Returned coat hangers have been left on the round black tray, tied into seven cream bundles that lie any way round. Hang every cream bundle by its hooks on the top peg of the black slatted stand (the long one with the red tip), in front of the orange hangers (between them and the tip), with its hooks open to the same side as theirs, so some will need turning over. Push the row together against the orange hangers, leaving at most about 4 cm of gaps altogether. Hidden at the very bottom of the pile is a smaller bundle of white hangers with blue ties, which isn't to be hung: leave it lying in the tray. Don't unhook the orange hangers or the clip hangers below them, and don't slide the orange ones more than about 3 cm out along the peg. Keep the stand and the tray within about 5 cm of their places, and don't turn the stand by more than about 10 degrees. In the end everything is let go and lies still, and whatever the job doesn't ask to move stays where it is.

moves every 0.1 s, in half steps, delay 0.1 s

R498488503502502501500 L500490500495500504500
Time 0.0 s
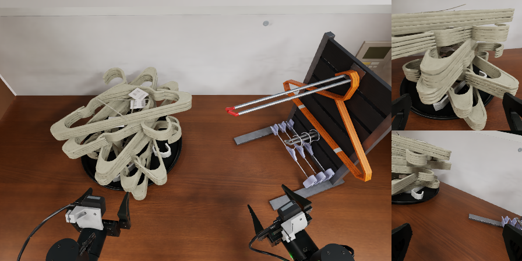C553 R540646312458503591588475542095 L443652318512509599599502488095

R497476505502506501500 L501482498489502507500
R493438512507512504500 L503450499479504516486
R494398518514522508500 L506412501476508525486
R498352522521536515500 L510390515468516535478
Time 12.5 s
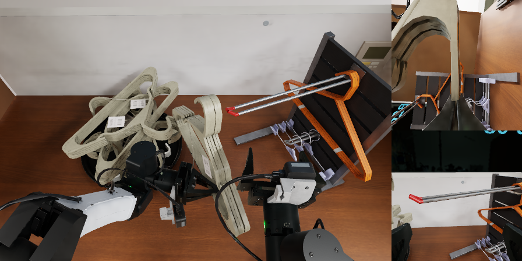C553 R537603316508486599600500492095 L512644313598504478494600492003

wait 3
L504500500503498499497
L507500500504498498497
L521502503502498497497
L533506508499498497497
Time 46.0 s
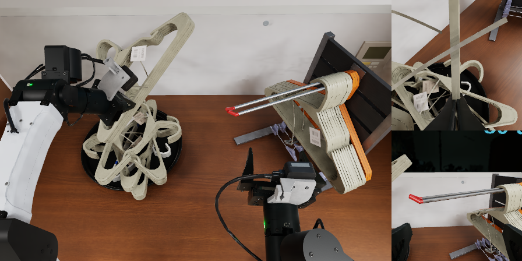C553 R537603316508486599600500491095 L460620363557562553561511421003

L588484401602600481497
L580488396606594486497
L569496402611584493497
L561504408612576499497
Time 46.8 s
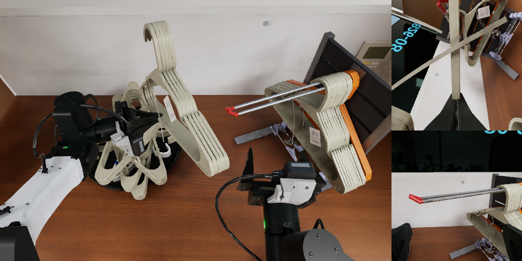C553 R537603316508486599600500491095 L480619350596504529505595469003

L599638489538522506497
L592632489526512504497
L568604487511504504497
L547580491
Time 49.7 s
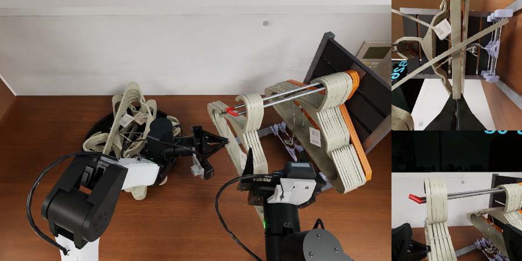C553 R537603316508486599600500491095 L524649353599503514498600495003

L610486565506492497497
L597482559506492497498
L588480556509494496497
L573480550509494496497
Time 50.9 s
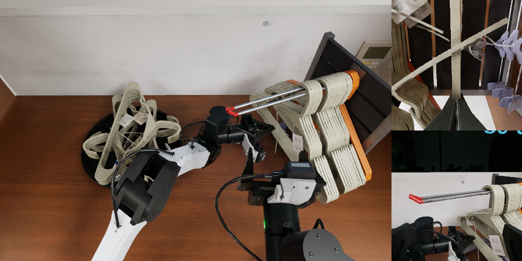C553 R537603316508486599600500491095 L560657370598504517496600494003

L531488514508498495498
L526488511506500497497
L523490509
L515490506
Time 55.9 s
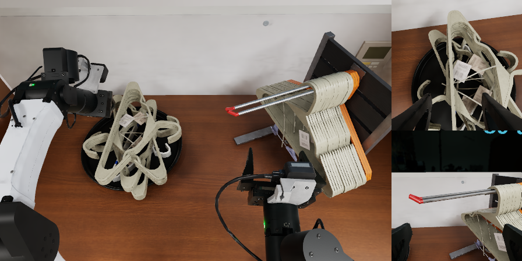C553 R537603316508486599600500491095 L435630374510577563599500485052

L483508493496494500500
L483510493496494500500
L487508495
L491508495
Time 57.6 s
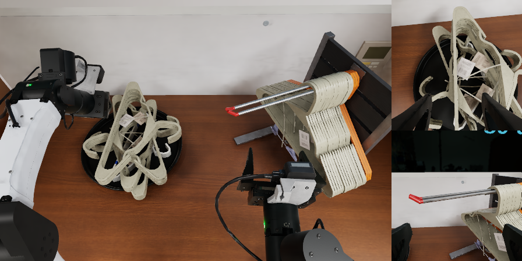C553 R537603316508486599600500491095 L433631373508578562599499488052

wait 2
L500510507
L501518514
L501540533502500501500
L502562552503498502500
L502596559
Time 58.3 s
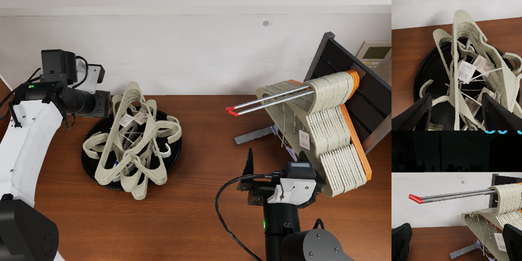C553 R537603316508486599600500491095 L433632376508576564599500488052

L504614560495496501500
L506612552
L509602545497498501500
L511584532
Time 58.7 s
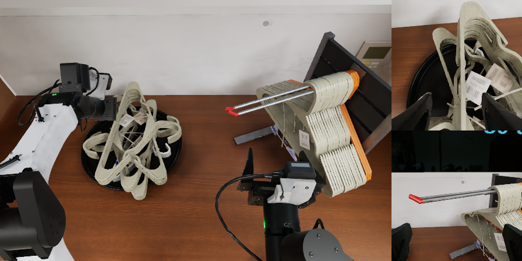C553 R537603316508486599600500491095 L432648385505576565600501491052

L511574525
L513556517
L513544513
L513530510497502501492
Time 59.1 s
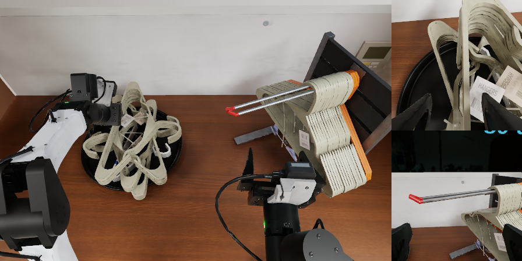C553 R537603316508486599600500491095 L432658388505576565600501491052

L511520509497502501492
L512518507498502499488
L511516509498502499491
L512514507498502499488
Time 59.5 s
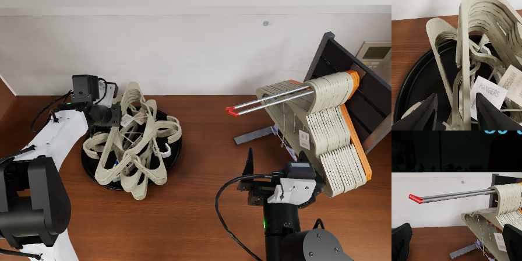C553 R537603316508486599600500491095 L432659388504576564600501491038

L511516509498502499492
L511510509500502500488
L507502509503500499491
L503496506503500499475
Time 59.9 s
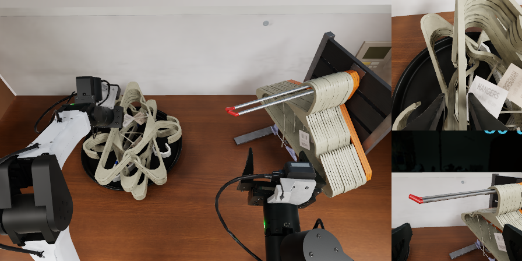C553 R537603316508486599600500491095 L433662389505577563600501491023

L501496503500500500479
L499498502500500500495
L499496502
L499492502
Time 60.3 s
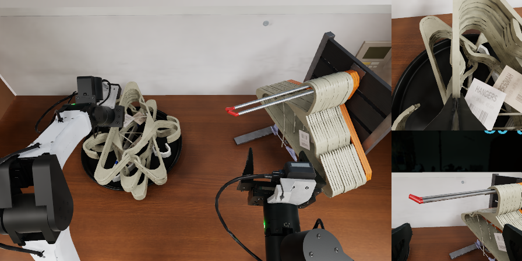C553 R537603316508486599600500491095 L433661389505577564600501490003

L499486502
L499470502
L498456503
L500444504
L499434509507500500498
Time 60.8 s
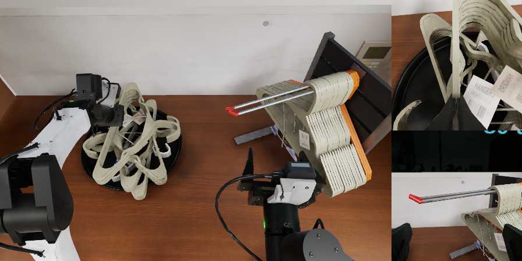C553 R537603316508486599600500491095 L433660388505579561600501491003

L500434512509500501498
L500440512510500499498
L501454510510500499498
L500464507507500500498
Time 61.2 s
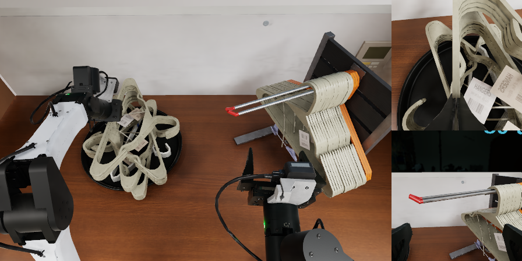C553 R537603316508486599600500491095 L433655389504579561600502491003

L501466505507500500498
L500466507507500500498
L502466508510500499498
L502466508510500499498
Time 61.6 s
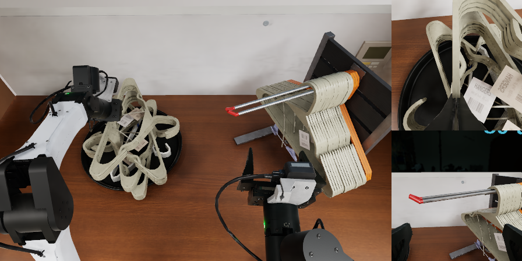C553 R537603316508486599600500491095 L433655389504579561600502491003

L503470506507500500498
L501470505507500500498
L502476504507500500498
L503488499
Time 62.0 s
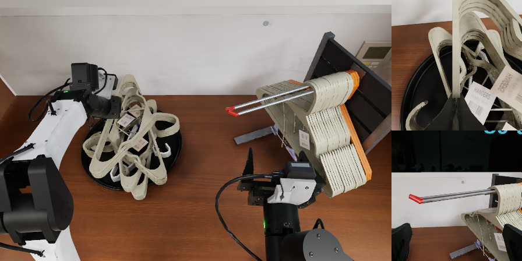C553 R537603316508486599600500491095 L433652390504578563600502491003

L501490498
L502492497
L500492496
L500492496
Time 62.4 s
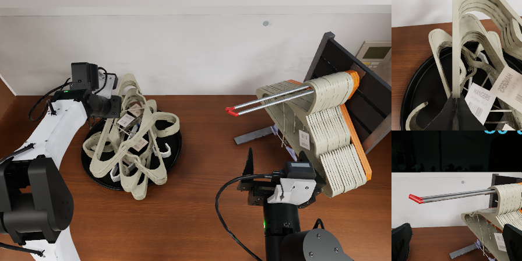C553 R537603316508486599600500491095 L433652390504577563600502491003

L500494496
hold
L500508496
L500512496
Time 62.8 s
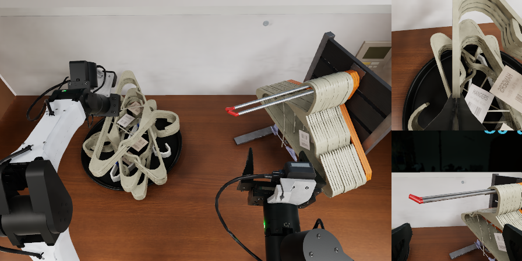C553 R537603316508486599600500491095 L433650390504576565600502492003

L500512496
L501508498
L500504500
L500504500
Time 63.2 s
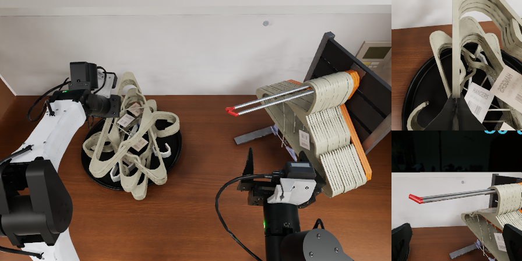C553 R537603316508486599600500491095 L433651390504577564600502491003

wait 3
R491492504503494502500 L513496494498498487498
R479486508509486505500 L525486489499496478498
R451468516519468507486 L558462472497490450498
R429458523525452508486 L587440454495484425498
R401454526532434500479 L619414431486480397498
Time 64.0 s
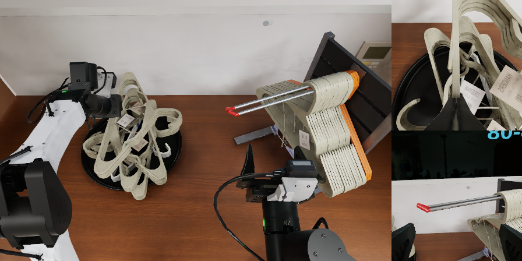C553 R534599317502480598600504499085 L436649388510577564599490496003

R382450523537420496485 L637398416479478378498
R374452514538412487479 L644396401463480369498
R371458506537408480485 L643398391448484367498
R380454495540406475493 L637400381434490371498
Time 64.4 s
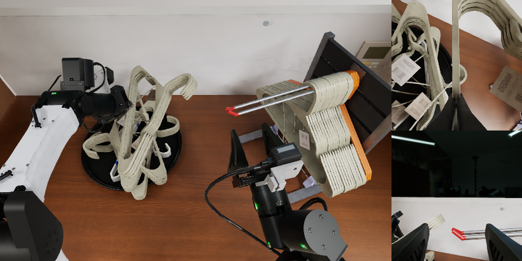C553 R521592323472462588595500530056 L455633375542567561579440510003

R389446484543406474500 L631398375425496375498
R401448475544406465500 L625396370414506382498
R413450467546406462500 L619392364406516387498
R423464462546404453500 L602402370407526401498
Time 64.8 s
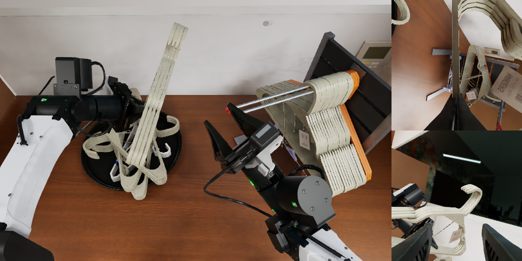C553 R507584326436452560575478562052 L473616358575549546533414538003

R429484458544404445500 L586412377409532414498
R442516461538412439500 L560432405426530436498
R454536464534420439500 L541452427440528453498
R471550471522440446500 L523472453459520471498
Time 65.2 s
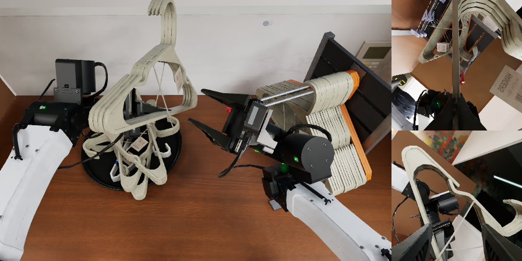C553 R496579323408462508530441575052 L486603342594526521504429570003

R483552481511456453500 L513486473475514483498
R495534485506474471500 L507492483487510490498
R500516493503486483500 L504496489495510492498
R503508499498494492500 L503496490497508494498
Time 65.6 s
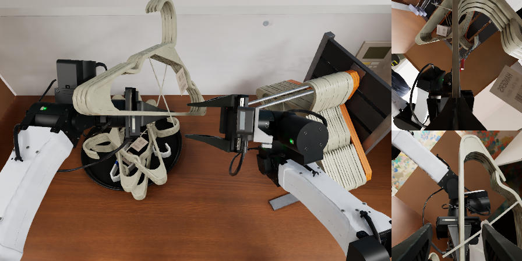C553 R494585320403479489506433574052 L487601339596522516503435576003

R504500505 L505498491497508494498
R504498509 L503500495498506496498
R504496509
R502496508
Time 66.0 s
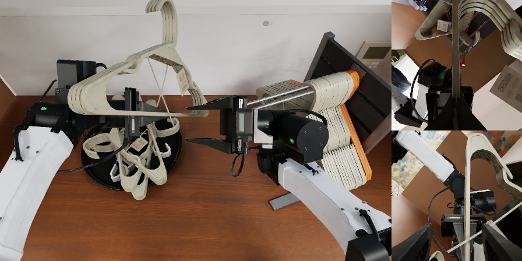C553 R494586320403482487503433574052 L487601338597520513503436577003

R501496505
R501498503 L501504503
L500504504
L500504504
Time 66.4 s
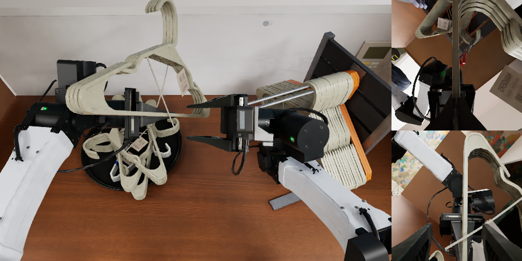C553 R494586320402482488503433574052 L488600338597520512503436577003

L500502504
L500502504
L500502504
hold
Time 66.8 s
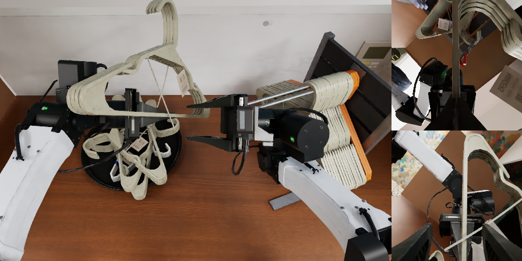C553 R494586320402482488503433574052 L488601338597520512504436577003

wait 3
R489496503
R479490504500500504500
R455478501506502510500
R433468500510502515500
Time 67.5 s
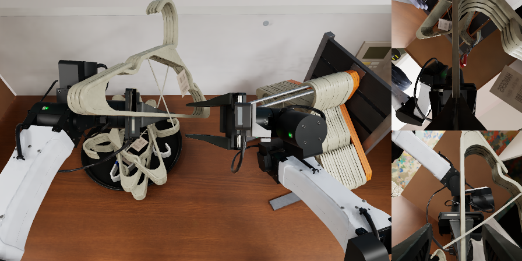C553 R493586322402481489504436577052 L488601338597520512504436577003

R414468496514504515500
R409466497515508514500
R419470496516508512500
R433470495519508511500
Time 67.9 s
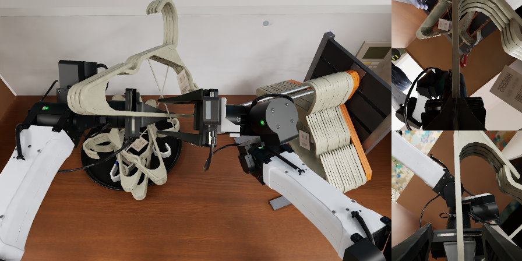C553 R480583322403478489505438579052 L488601338597520512504436577003

R454478496517508507500
R465484496511506504500
R478486494510504503491
R485488494510500503491
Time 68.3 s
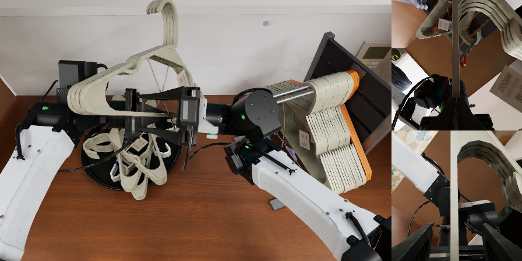C553 R473580322403476492510436576050 L488601338597520512504436577003

R489492491507500504488
R489496491505498503492
R490496489505498503488
R488498488504496500492
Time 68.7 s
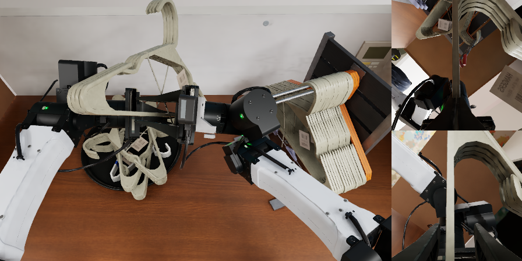C553 R472580323404475493511435575034 L488601338597520512504436577003

R492498490504498500488
R494496494504498500491
R498498496502498501476
R498498499500500500480
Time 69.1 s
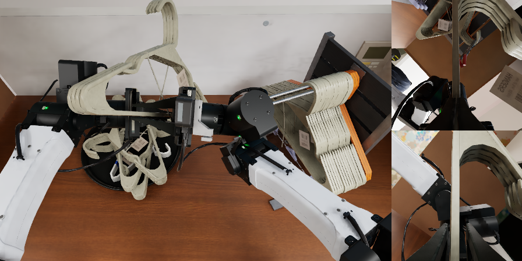C553 R471580321404475491510433574013 L488601338597520512504436577003

R501498503500502500494
R500496504501504503495
R500496504501504503495
R500496504
R500496504
R500496504
R501496503
R501496503
R501496503
R501496503
R501496503
L501502498497500501540
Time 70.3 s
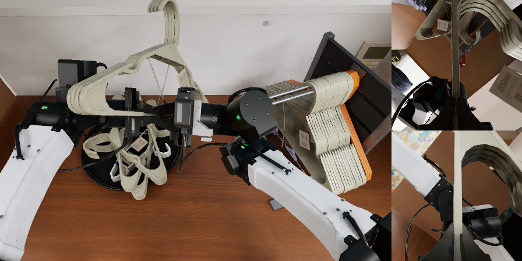C553 R471580321404475490509434574006 L488601338597520512504434575003

L501502498498500499540
R502502497 L501500498500500500533
R501506487500492496495 L499502497502500501511
R500508484501490494495 L499502497503502499505
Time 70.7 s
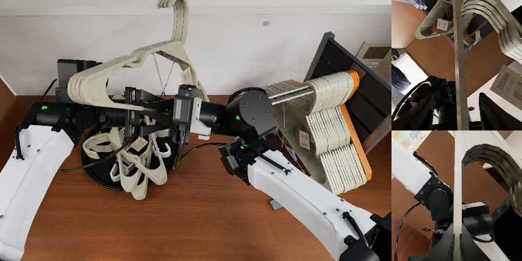C553 R471578323404472495516434573006 L488600339597520513503436577049

R502508485501490494495
R501506487500490496495
R502504489500494496495
R504492493506502501495 L489502498506500501500
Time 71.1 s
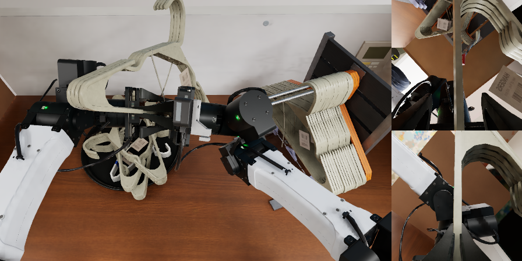C553 R471579322404474492512433573006 L488600338597520512503436577051

R508480498515512506495 L479500497509500501500
R518452497537532517495 L458496496516502500500
R528426496554550527495 L437488498524502498500
R543404493575574535495 L425476502538500499500
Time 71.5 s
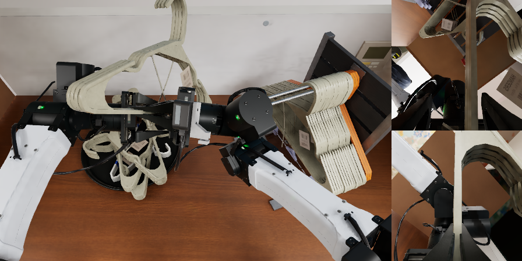C553 R471578322404473495517428567006 L484602336597521511504438579051

R554394499585592536495 L425474509548502501500
R563412516584610531495 L436500525551504520500
R569432533575624526495 L448526541553506540500
R570474555558634511495 L456572562554510574500
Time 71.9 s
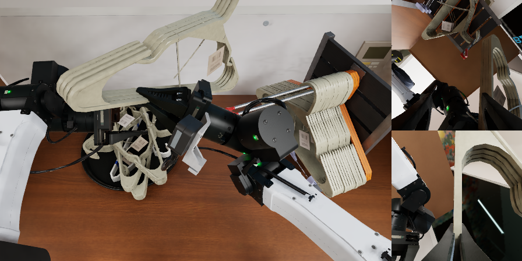C553 R477564319412455517548415522006 L473600335596523513506432573051

R573506569543642502495 L455610576550510601500
R575550574520642489495 L451640587539510623500
R578584576502642480495 L447656590529510636500
R584618566481634473495 L439656587524512641500
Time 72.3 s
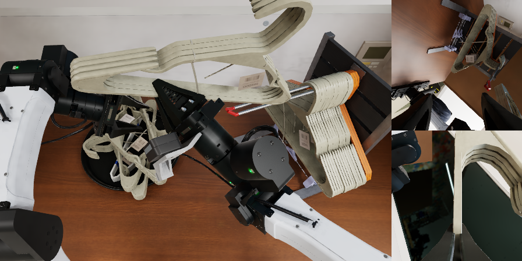C553 R483568326434448555545415474006 L470613346579559516542428555051

R591640554467628469495 L429650586519512646500
R602656536454622471495 L427624578518514638500
R608662526449618472495 L426598570517514628500
R597668529448610479495 L433564556516510602500
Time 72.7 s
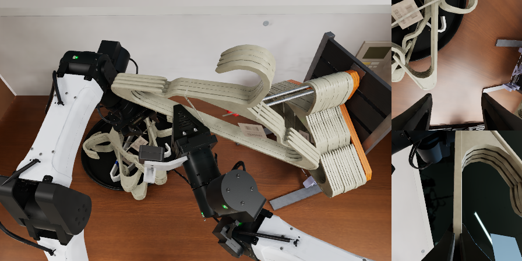C553 R491590333471468590513405471006 L468635356531594516584465541051

R581674531448604481495 L437538544516506579500
R552668542459588490495 L447514531513502554500
R530650548470574499495 L458504524509500536500
R508626558485556510495 L470504519506498522500
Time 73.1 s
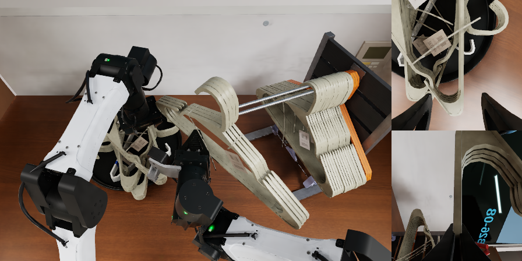C553 R499619339515493599490401495006 L463641360499598520594493535051

R498608566494542518495 L477506515503498515500
R499594564501528519495 L483506513502498513500
R503586562503522518495 L483506513502498513500
R503560546506514517495 L487506511501498510500
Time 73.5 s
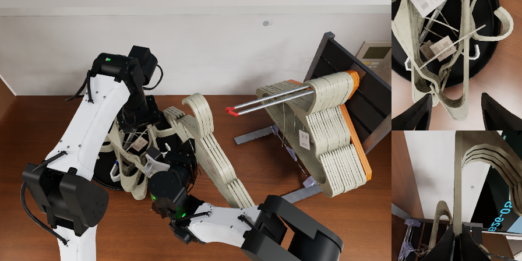C553 R496640349533500595491400503006 L462641361495597522594497535051

R503542534505510515495 L491502507501500505500
R506518522505508512495 L496500502
R507504516504506509495
R509498512505506508495
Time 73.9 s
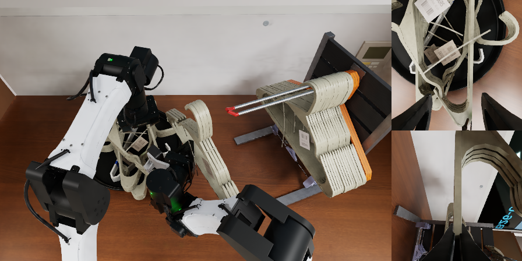C553 R495647353535501594495400503006 L460642362491597522594501535051

R510498511503506506495
R510500511502506504495
R508500510501506503495
R508502507
